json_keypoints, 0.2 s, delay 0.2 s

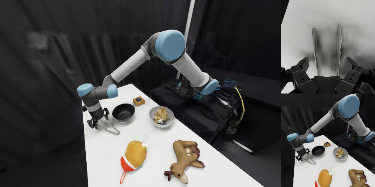R 766 -118 34, 1 0 -100, -88 -48 -1, 77. Camera 698 354 524, -40 -72 -56, -85 52 -6
{"arm": {"points": [764.9, -118.1, 153.7, 808.2, -94.4, 34.1, 723.1, -140.9, 33.4]}}

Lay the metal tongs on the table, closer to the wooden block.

{"arm": {"points": [764.1, -117.6, 147.2, 807.3, -93.8, 27.6, 722.2, -140.4, 26.9]}}
